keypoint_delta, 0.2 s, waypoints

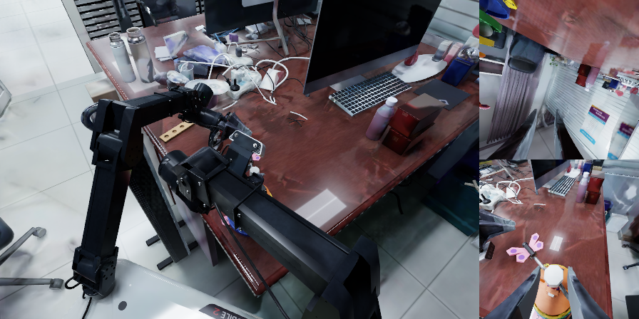R 33 458 358, 56 48 67, 77 -2 -63, 35. L 22 521 554, 92 24 -30, 24 25 94, 24. Camera 654, 0 75 66, 100 0 0

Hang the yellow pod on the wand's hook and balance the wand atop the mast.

R491463484497501502504500497 L500500500501501504499498496
